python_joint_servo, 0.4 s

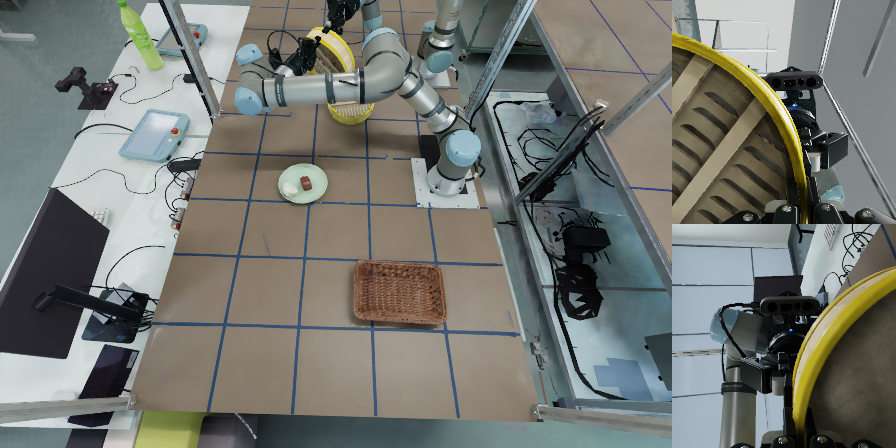R joints 93 -87 125 -199 -37 74, 500 2 397, 53 82 -21, -11 -18 -98, 8. L joints -88 -137 -47 -194 37 106, 529 42 386, -53 -82 21, 11 17 98, 8. Camera 447 1126 1014, 0 -48 -88, -100 -3 2
right.servo_j([1.622, -1.526, 2.184, -3.479, -0.639, 1.297])
right.gripper.move(0.008)
left.servo_j([-1.535, -2.398, -0.823, -3.394, 0.654, 1.846])
left.gripper.move(0.008)

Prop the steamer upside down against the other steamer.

right.gripper.move(0.036)
left.gripper.move(0.000)
